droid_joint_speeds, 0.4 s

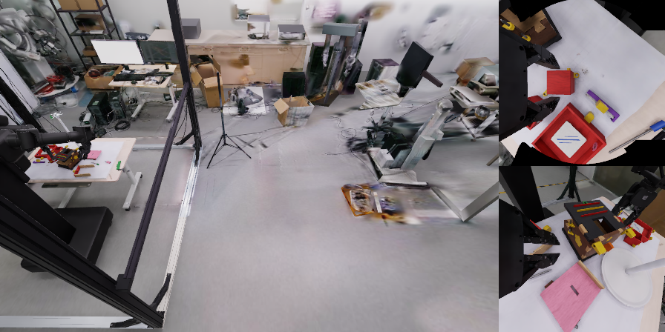R joints -61 -54 94 -91 -75 41 24, 356 -161 69, -10 55 -83, 67 -58 -46, 23. L joints -74 26 -106 -72 -94 -59 -7, 417 172 33, 0 0 -100, 73 68 0, 76. Camera -1253 -1711 1713, 67 -1 -74, -2 -100 0

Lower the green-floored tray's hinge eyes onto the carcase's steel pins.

[0.00, 0.00, 0.00, 0.00, 0.00, 0.00, 0.00, 0.78, 0.05, -0.05, -0.03, 0.10, -0.06, 0.06, 0.06, 0.31]
